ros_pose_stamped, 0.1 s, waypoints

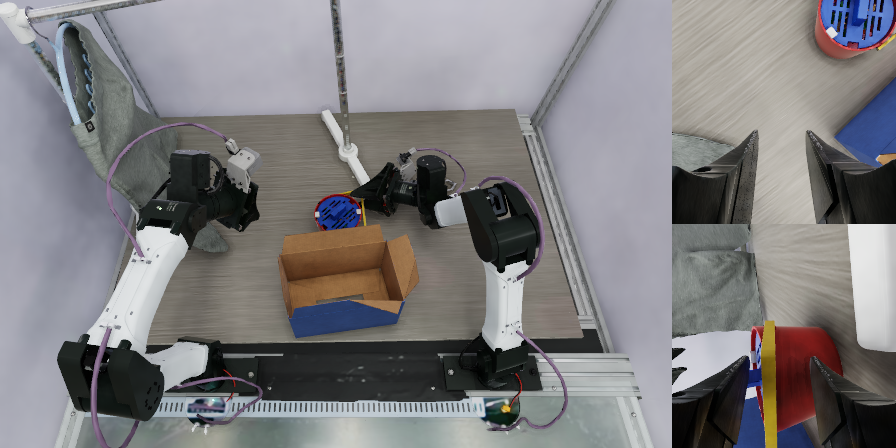R 419 -34 69, 41 87 -28, 1 -31 -95, 50. L 300 211 208, 61 -44 -65, -58 -81 1, 36. Camera -175 17 950, 51 1 -86, -1 -100 -2
right_pose: {position: {x: 0.4194, y: -0.0336, z: 0.0693}, orientation: {x: -0.791, y: 0.118, z: -0.170, w: 0.575}}
right_gripper: {position: 0.0498}
left_pose: {position: {x: 0.3004, y: 0.2110, z: 0.2082}, orientation: {x: 0.866, y: -0.277, z: 0.396, w: 0.130}}
left_gripper: {position: 0.0355}

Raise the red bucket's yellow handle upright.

right_pose: {position: {x: 0.4208, y: -0.0332, z: 0.0731}, orientation: {x: -0.791, y: 0.117, z: -0.179, w: 0.573}}
right_gripper: {position: 0.0502}
left_pose: {position: {x: 0.3004, y: 0.2110, z: 0.2082}, orientation: {x: 0.865, y: -0.276, z: 0.398, w: 0.129}}
left_gripper: {position: 0.0358}
